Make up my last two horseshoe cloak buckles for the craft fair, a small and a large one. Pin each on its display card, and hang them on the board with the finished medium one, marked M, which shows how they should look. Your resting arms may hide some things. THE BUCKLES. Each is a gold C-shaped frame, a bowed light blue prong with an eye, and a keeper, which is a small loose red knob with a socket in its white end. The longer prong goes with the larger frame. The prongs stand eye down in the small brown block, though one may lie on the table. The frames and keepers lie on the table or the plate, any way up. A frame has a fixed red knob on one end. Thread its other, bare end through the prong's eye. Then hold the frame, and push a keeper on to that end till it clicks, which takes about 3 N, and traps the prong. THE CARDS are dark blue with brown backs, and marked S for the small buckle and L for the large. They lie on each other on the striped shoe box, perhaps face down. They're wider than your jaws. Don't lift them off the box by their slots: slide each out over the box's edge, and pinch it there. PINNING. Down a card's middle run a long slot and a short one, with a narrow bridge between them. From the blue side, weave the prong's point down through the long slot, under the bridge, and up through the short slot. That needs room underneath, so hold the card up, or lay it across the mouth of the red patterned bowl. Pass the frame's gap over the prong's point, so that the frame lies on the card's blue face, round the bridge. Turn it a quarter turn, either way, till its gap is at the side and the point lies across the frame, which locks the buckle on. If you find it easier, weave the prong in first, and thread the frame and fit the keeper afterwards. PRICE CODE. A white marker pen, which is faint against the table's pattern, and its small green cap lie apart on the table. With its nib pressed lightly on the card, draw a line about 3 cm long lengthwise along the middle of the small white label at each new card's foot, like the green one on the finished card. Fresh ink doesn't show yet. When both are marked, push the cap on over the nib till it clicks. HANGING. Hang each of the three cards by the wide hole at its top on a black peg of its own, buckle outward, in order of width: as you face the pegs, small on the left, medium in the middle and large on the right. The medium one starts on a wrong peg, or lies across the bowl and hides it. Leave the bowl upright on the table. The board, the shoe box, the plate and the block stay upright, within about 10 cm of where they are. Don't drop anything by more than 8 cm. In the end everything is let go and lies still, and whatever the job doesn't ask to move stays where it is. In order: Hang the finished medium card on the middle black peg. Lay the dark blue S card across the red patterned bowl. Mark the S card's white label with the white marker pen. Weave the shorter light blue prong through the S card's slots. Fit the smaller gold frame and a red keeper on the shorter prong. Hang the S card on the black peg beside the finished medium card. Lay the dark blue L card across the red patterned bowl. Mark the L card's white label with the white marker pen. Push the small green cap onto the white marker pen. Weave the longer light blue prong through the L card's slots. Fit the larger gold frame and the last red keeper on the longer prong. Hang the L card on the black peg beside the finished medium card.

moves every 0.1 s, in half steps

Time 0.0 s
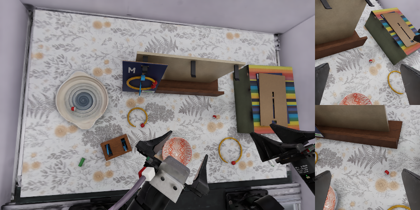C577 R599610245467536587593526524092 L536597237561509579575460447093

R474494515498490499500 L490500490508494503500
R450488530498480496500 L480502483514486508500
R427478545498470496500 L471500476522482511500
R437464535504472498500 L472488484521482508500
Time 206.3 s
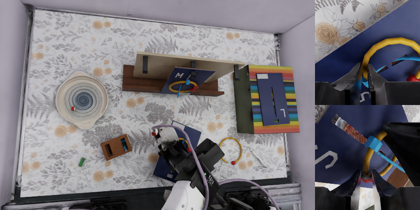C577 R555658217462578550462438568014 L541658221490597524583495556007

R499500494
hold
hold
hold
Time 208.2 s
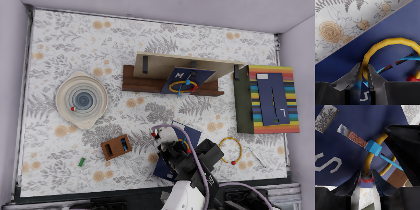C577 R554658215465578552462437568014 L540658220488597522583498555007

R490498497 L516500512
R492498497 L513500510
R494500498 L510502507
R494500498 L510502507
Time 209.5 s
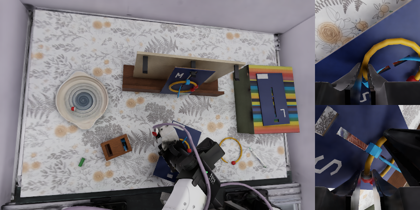C577 R553658215463577552462437568014 L541659221487597522583498555007

L508498506
L509498504
R502498501 L509498504502500494493
R504498505500500500490 L508498503502500494493
R506498505 L507498500502500494493
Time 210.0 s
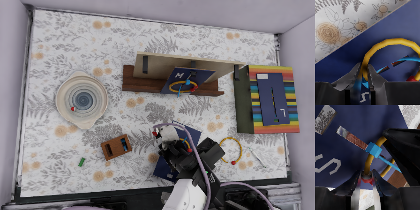C577 R554658216463577552463437568014 L541659221488597522583498555007

R506498505 L504498498502500494493
R506500505 L504498495
R508500503 L501498496
R506500502 L499498492
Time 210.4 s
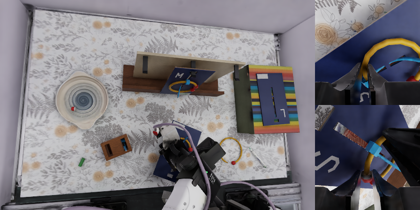C577 R554658216463577552463437568014 L542658222489597523583496555007

R504500501 L498498493
L496498492
L496498492
L497498490
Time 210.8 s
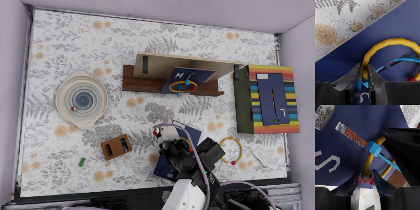C577 R554658216462577551463437568014 L542659222490597524583495555007

L497498490
L496498492
R503500502 L498498493
R503502502 L498498493
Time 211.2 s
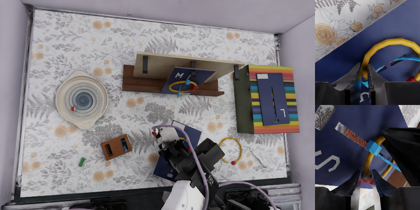C577 R554658216462577551463437568014 L542659222490597524583494556007

R503502502 L498498493
R503502502 L496498495
R503502502 L496498495
R503502502 L496498495
R503502502 L496498495
R503502502 L496498495
R503502502 L496498495
R503502502 L496498495
R503502502 L496498495
L498498496
L498500496
L498500496
L498500496
L498500496
L497500498
L497500498
R502502501498502499514 L497500498
R502502501498502499507 L497500498
R503502500498502499506 L497500498
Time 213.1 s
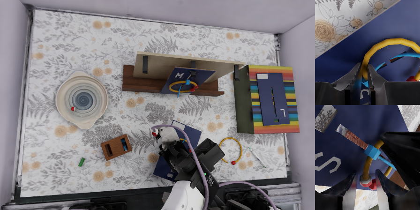C577 R554658216461577550462437568023 L542658221492597522583494556007

R504500501 L494500501
R506500502 L492502504504500505493
R506500502 L492502504504500505493
R506502502 L492502504504500505493
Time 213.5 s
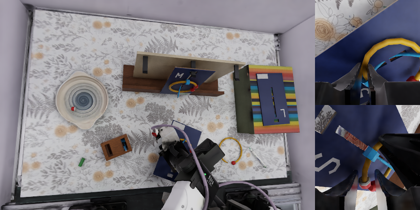C577 R553658216461577550462437568022 L543658221492597522583494556007

R509492494 L492502504
R510482487 L494502505
R513474482 L495502504
R514464481
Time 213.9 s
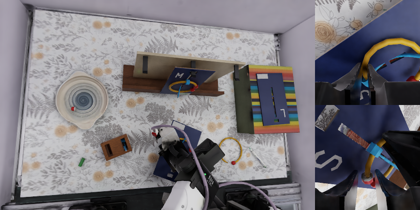C577 R554657215463579549461439569022 L542658221491597524583494556007

R515458479 L498504499
R516452482 L498506496
R514462488 L498506496499502502514
R513476492 L498506496497500500510
